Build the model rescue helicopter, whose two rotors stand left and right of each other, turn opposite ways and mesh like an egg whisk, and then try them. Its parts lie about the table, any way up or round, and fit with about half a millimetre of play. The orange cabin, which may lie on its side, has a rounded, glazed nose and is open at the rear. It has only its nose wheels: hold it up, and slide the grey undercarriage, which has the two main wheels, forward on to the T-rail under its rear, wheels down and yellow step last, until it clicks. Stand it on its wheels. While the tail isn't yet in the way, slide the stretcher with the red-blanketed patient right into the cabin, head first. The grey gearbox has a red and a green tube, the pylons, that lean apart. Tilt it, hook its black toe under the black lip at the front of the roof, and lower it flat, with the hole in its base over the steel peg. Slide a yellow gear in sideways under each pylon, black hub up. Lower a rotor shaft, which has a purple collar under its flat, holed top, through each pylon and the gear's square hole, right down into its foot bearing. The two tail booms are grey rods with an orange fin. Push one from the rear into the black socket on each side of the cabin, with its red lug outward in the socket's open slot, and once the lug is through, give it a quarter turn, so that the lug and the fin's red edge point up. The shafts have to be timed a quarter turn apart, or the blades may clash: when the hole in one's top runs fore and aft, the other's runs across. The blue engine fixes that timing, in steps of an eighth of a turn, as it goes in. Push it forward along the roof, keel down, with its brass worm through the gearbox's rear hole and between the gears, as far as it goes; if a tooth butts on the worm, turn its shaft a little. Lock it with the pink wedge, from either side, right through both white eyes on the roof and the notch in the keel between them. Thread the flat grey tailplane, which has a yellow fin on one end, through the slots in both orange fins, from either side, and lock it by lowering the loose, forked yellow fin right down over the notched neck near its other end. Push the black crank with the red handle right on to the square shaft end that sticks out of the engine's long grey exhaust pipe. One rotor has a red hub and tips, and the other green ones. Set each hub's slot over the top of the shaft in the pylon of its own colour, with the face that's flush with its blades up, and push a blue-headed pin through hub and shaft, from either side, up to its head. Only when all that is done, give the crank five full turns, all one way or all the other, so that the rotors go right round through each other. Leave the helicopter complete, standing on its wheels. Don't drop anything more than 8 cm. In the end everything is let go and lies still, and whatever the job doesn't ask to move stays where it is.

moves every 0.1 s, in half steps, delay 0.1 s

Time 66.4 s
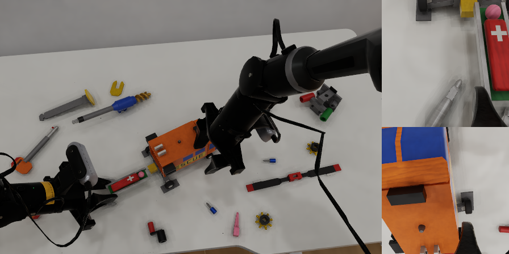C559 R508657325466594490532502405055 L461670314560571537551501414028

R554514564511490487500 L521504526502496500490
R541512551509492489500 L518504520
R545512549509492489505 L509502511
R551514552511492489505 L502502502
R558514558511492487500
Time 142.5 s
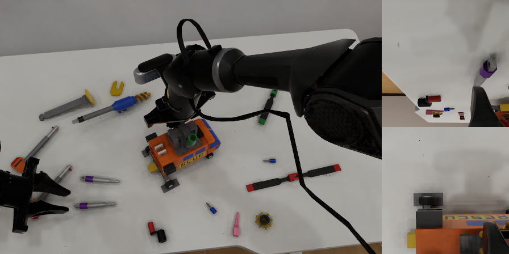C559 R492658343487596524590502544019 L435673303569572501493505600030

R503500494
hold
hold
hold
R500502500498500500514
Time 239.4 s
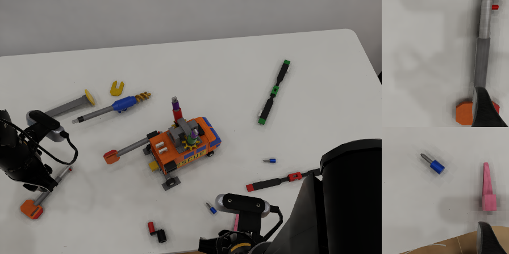C559 R522672287506589544598504479027 L425668317498600501585502447027

L492512497
L494512497
L494508497
L496504500
hold
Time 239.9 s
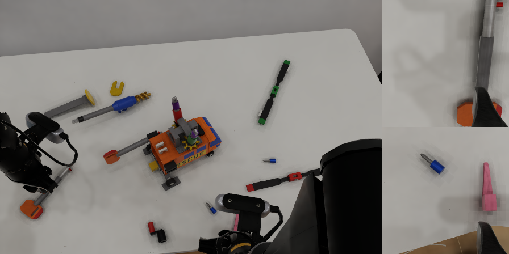C559 R522672287506589544598504479027 L424669316498600501585502448027

hold
hold
hold
L500518504
L499532506
L499532510
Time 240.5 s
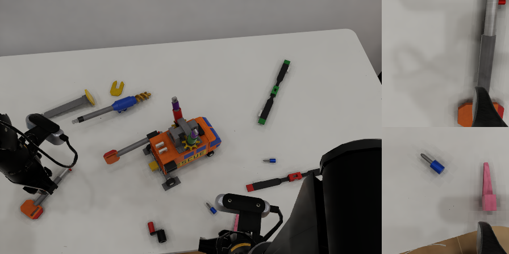C559 R522672287506589544598504479027 L424672316498600500585502448027

L499528512
L499522514
L499520512
L499518510
L499512510
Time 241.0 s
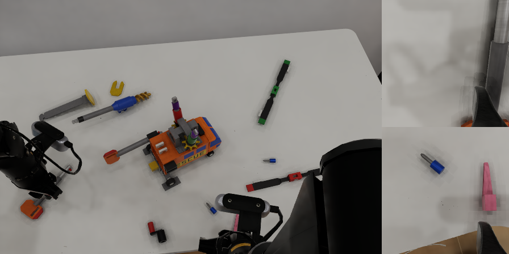C559 R522672287506589544598504479027 L424678316498600500585502448027

L499512510
L499512510
L499514510
L499508510
L499502510
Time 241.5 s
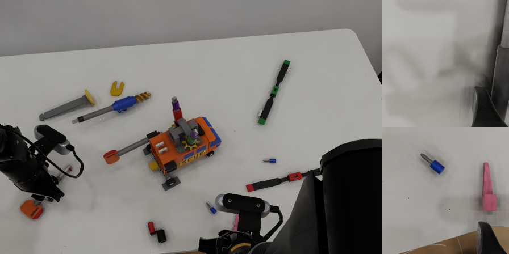C559 R522672287506589544598504479027 L424681316498600500585502448027

L501500510
L501498510
L499498510
L499500510
L501500506
hold
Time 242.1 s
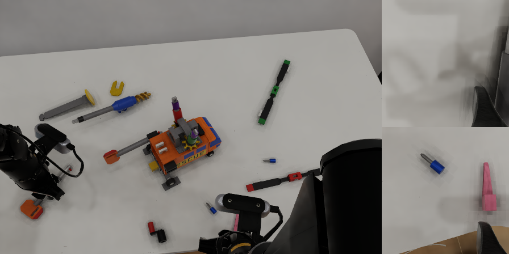C559 R522672287506589544598504479027 L424681317498600501585503447027

hold
hold
L500500498498502500478
L500500498498502500478
L500500498500502500491
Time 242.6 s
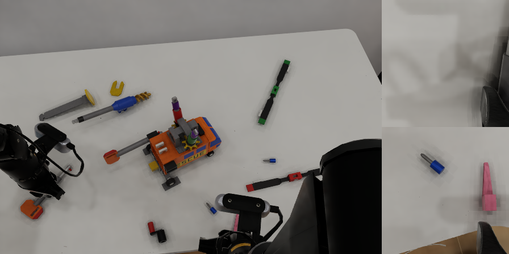C559 R522672287506589544598504479027 L424680318498600501585503447011

L500500496498500500495
L500500496498500500495
L500500496498500500495
L500482496
L500466496
L500450496
L500440496
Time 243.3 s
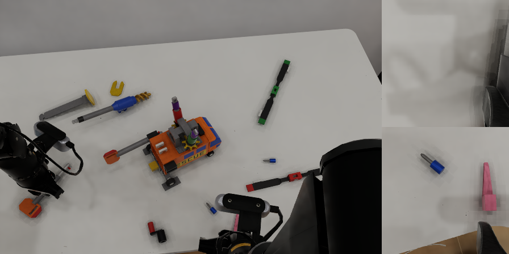C559 R522672287506589544598504479027 L424676318498600501585503447011

L501456494
L499476494
L499490492
L499492492
L501492494
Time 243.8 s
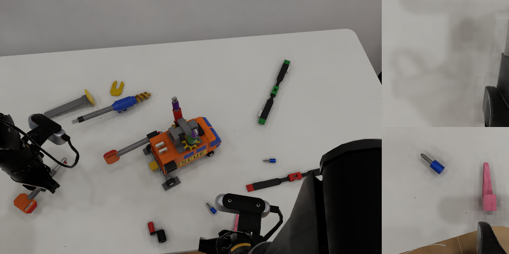C559 R522672287506589544598504479027 L424673318498600501585502447011

L500492496
L498494498
L498496498
hold
hold
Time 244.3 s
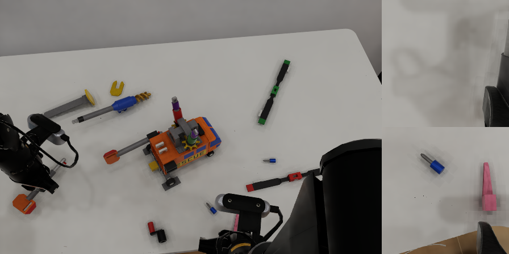C559 R522672287506589544598504479027 L424672317498600501585502447011

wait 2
L512478497500504500490
L524456497500508500490
L549450493500518500490
L569456489500524500490
L576466486500526502490
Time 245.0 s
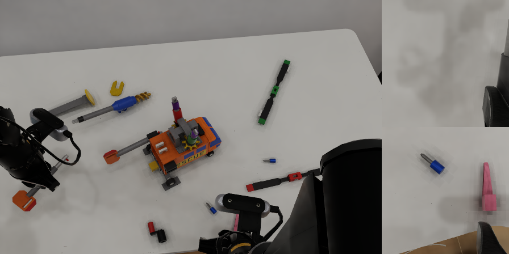C559 R522672287506589544598504479027 L432664316498600501580503440011

L578476484500528502490
L580482482500530502490
L582484482500530500490
L586492483500530500490
L588498483502528500490
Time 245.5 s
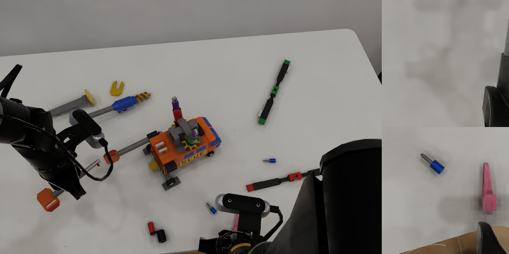C559 R522672287506589544598504479027 L447660312497600502567503426011

L586502483502528500490
L582510488502524500490
L573516496502520500490
L564520503502516500490
L554520506502512500490
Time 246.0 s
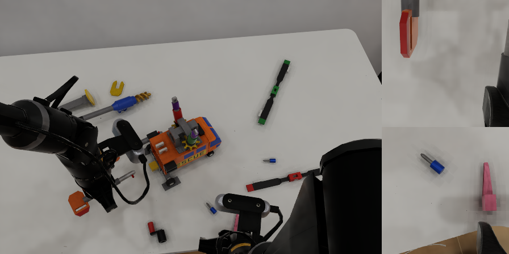C559 R522672287506589544598504479027 L463661309497600503553504416011

L542518506500508498490
L535516510
L531514511
L529512513
L525512509
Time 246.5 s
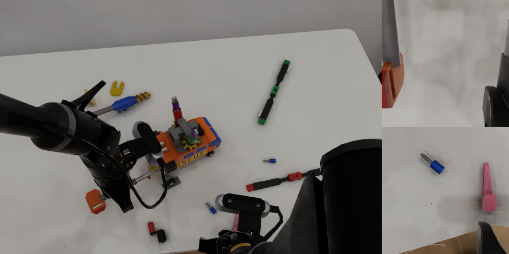C559 R522672287506589544598504479027 L470663311497600504549505413011

L523512508
L523512506
L523512506
L518510504
L512508503
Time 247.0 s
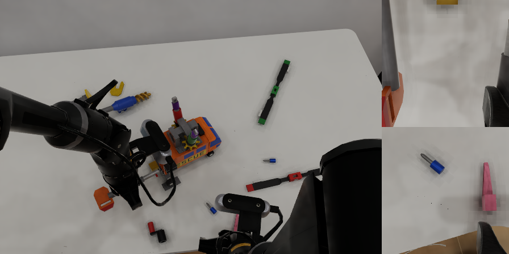C559 R522672287506589544598504479027 L473664312497600504550505413011

L508508501
L508508501
L508508501
L508506501
L508504501
L506502501
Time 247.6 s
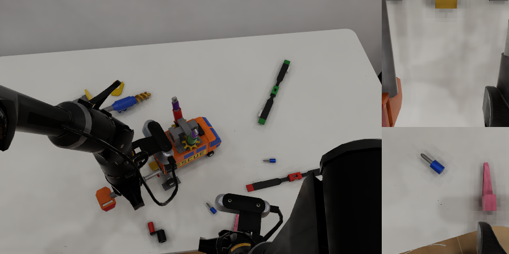C559 R522672287506589544598504479027 L473665312497600504549504413012

hold
hold
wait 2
L504500502500502500490
L509500507
L510500505
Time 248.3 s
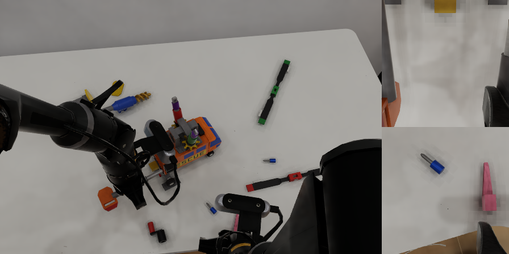C559 R522672287506589544598504479027 L474665313498600504550504413012

L506500503
hold
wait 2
L502500502502502502490
L506500505
L509500507
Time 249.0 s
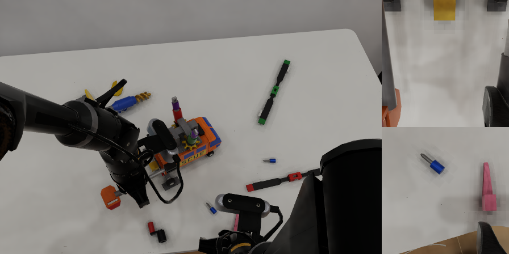C559 R522672287506589544598504479027 L476665313498600504550504414012

L509498507
L506498505
hold
hold
hold
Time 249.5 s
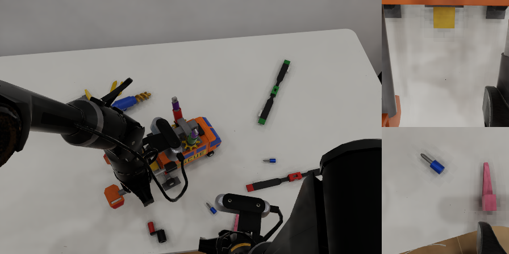C559 R522672287506589544598504479027 L477665314497600504550504414012

hold
L506500505
L511500507
L515500510
L517500508
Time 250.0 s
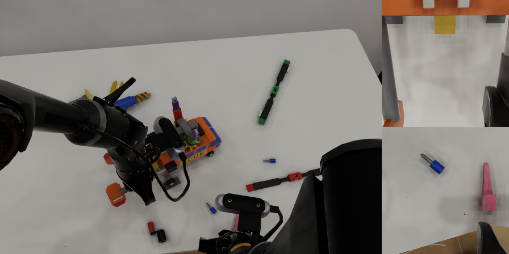C559 R522672287506589544598504479027 L478665315497600504549505413012

L515498508
L515500508
L515500510
L515500510
L510500505
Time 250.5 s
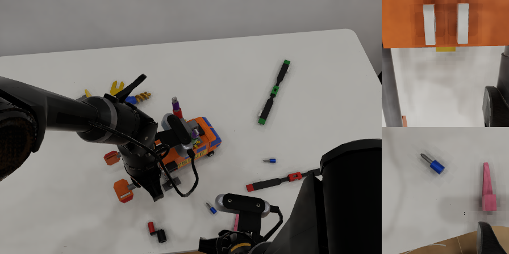C559 R522672287506589544598504479027 L482665317497600504548505412012

L510500505
L511498507
L510498505
L506500503
L504500502
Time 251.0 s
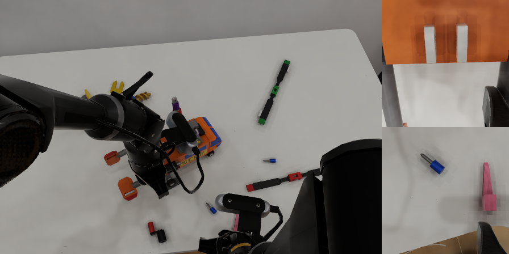C559 R522672287506589544598504479027 L483665317496600504548505413012

hold
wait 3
L502500502500498498514
L502500502500498498514
L502500502500498498510
hold
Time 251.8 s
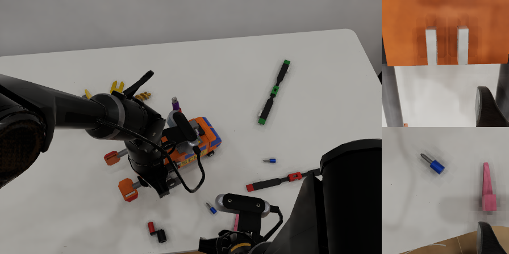C559 R522672287506589544598504479027 L484665318496600504549505413024

hold
hold
L498480498
L497460494502496500500
L476460481500498500515
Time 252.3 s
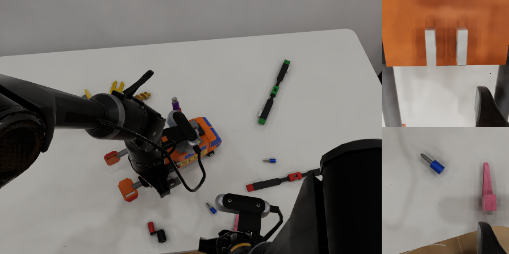C559 R522672287506589544598504479027 L484663318497600504550505413024

L459468472500500500515
L459482472498502502508
L462496476498500502514
L470500483500500500513
L472502483502500498506
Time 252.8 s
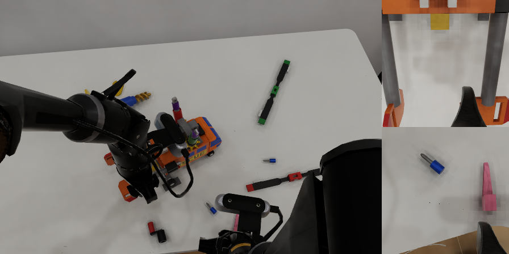C559 R522672287506589544598504479027 L478661312496600502550504413050

L473500485
L479500490
L481498492502502500500
L483498494
L481498492
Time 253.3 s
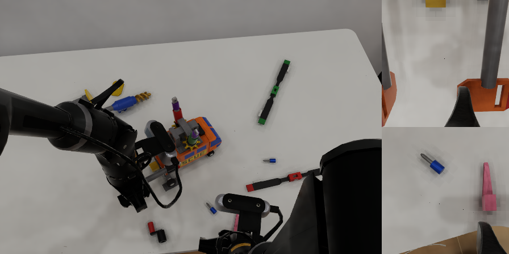C559 R522672287506589544598504479027 L474662309497600502550504413051

L481498492
L484496496
L490494499
L494494501
L494494501
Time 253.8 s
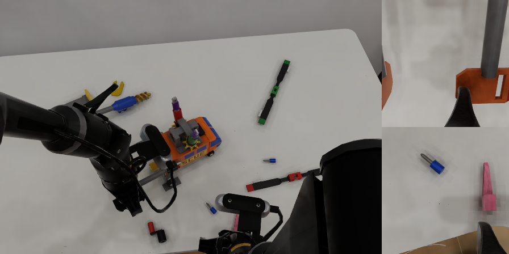C559 R522672287506589544598504479027 L472662308497600502550504414051

L494494501
L494494501
L494494501
L496496502
hold
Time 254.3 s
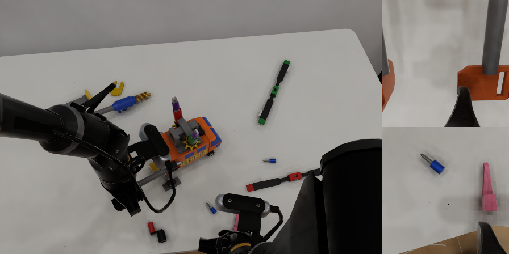C559 R522672287506589544598504479027 L472662308497600503550504413051

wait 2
L500508502
L500516504500500498500
L500520504500500498496
L498524500
L498526498498500500495
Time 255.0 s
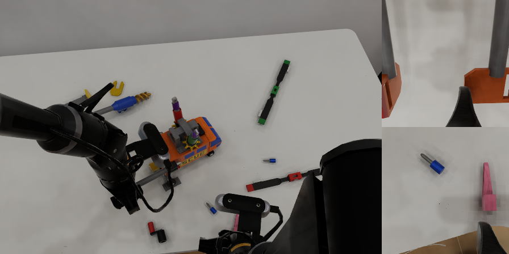C559 R522672287506589544598504479027 L472663310498600505549505413048

L498526496
L498526496496498500491
L498526496496498502492
L498526498496498502481
L500526500498498500484
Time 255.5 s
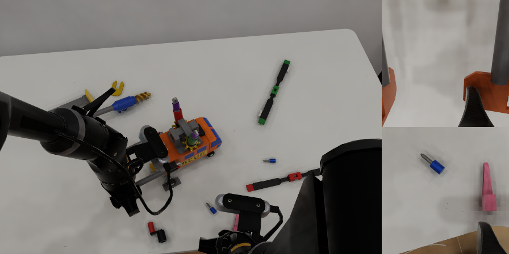C559 R522672287506589544598504479027 L471666309498600504548504412029

L500524504498498500475
L501520508500498500480
L501520508500496498488
L503516508
L503516506
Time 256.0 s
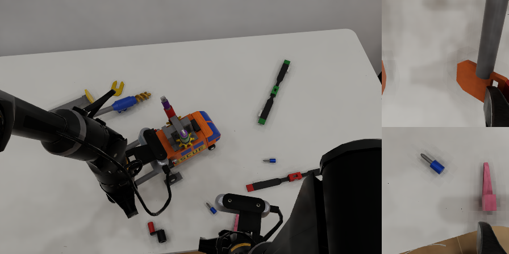C559 R522672287506589544598504479027 L471666309497600503547504412010

L505516507
L505516507
L505514507
L504514504
L504514504
L504514504
L504514504
L504514504
L506514505
L506514505
L504514504
L504514504
L506514505500496498514
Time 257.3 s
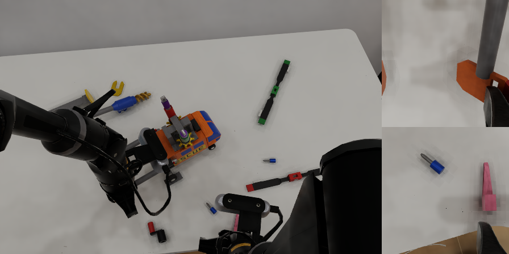C559 R522672287506589544598504479027 L470667309497600503547504412012

L504514504500496498507
L506512505
L505508507
L506506505
L508504505
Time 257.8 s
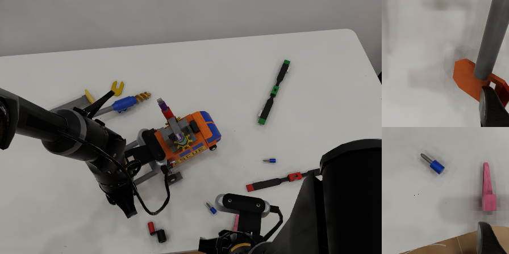C559 R522672287506589544598504479027 L470669309497600502549503413017

L508500505
L506478503
L504456500
L502434498
L499422492
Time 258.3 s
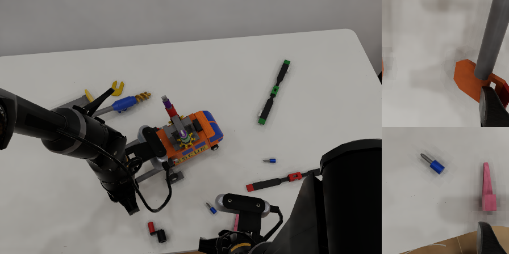C559 R522672287506589544598504479027 L472662313501600507550506414017

L490446483493502505500
L485472474489502507500
L486486478491502505500
L488488483493502505500
L490486483493502505500
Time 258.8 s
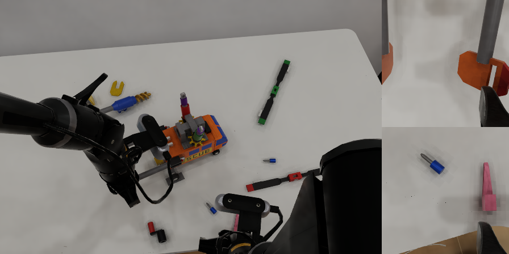C559 R522672287506589544598504479027 L472659312500600506550505414017

L490486483494502503500
L491490487496504504500
L493496489
L495500491
L495500493
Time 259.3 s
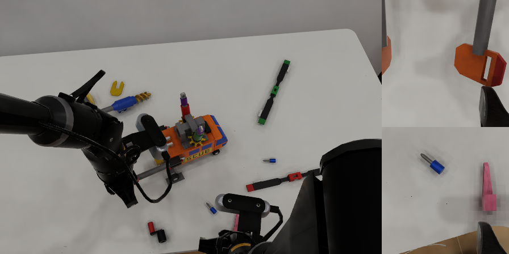C559 R522672287506589544598504479027 L471657310499600504549504413017

hold
hold
hold
hold
L503508508500502500513
L505514513500506498513
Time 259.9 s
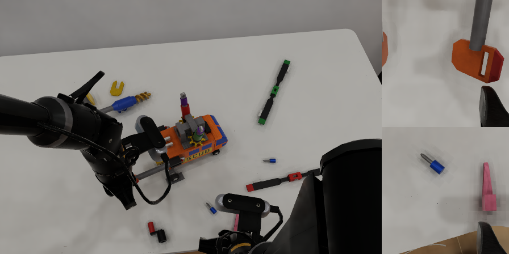C559 R522672287506589544598504479027 L471657310498600504549504413023

L505514515502506498506
L504518517502504498513
L504518517500502498513
L506520521502504496506
L508520523502504496500
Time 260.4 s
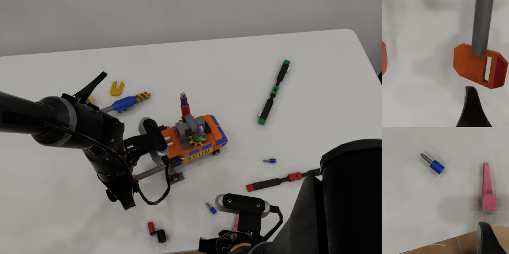C559 R522672287506589544598504479027 L471660311498600503543503410041

L508518521
L508514517
L507510515
L505508513
L505506513
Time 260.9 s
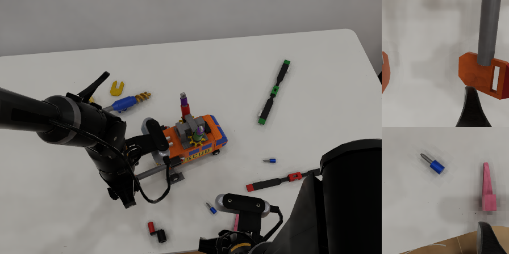C559 R522672287506589544598504479027 L472661312499600503541503409041

L505506513
L505506513
L503506508
L503504506
hold
hold
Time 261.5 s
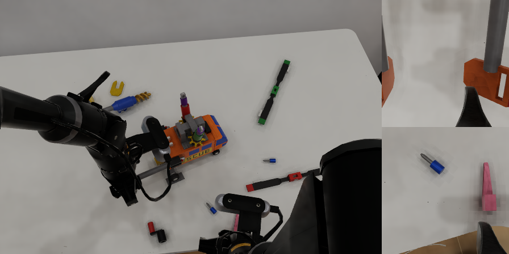C559 R522672287506589544598504479027 L472662313500600504543504410041

hold
hold
L498510498
L498520498
L498518498
L498518500
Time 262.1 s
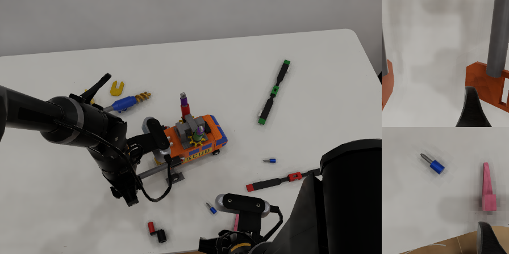C559 R522672287506589544598504479027 L472664313500600504543504410041

L498518502
L500518504
L500512504
L500512504502502500482
L500512504502502500482
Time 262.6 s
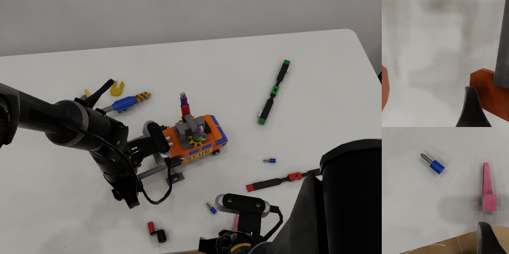C559 R522672287506589544598504479027 L472667314500600504544503410032

L499510506500502500474
L497508506500502500482
L496504504500502500494
hold
hold
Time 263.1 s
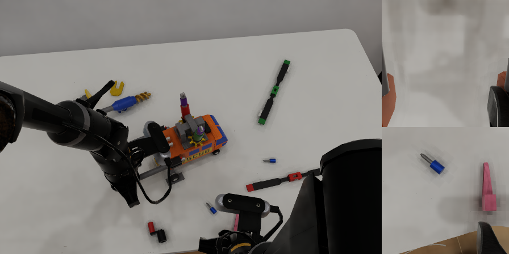C559 R522672287506589544598504479027 L472669315500600504542504410004

hold
L498502500500500500512
L500502500500500500512
L500500498500500500507
hold
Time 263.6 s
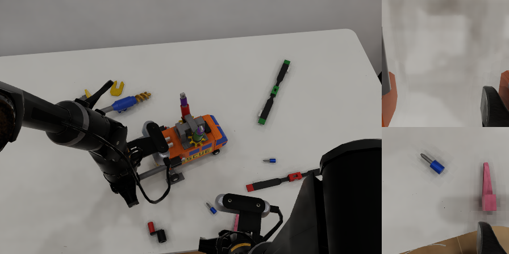C559 R522672287506589544598504479027 L472669315500600504543504410015

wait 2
L500478498
L500456496
L499436494
L497426490
L495448485
L495474485494502503500
